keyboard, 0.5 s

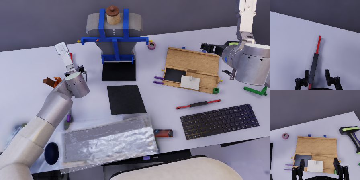R 282 534 388, 8 71 70, 99 0 -11, 70. L -295 797 442, -34 69 63, 88 0 47, 41. Camera 848, 0 92 39, 100 0 0

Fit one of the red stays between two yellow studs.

L> a4 f4 k1 q1
